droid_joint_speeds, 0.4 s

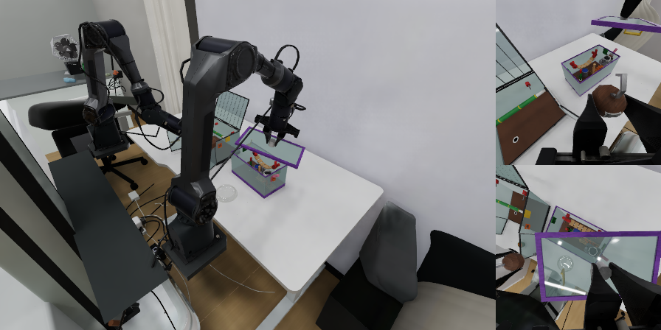R joints 6 106 -73 18 53 -25, 375 -201 238, 12 26 -96, 40 -89 -19, 22. L joints -52 109 -27 -15 -44 5, 258 14 183, 62 -56 -56, -67 -74 1, 48. Camera -149 -625 653, 55 57 -61, 72 -69 0

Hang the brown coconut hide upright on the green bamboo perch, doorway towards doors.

[-0.49, 0.07, 0.00, -0.11, -0.13, 0.13, 1.00, 0.04, -0.09, 0.18, -0.92, -0.14, 0.12, 0.62]
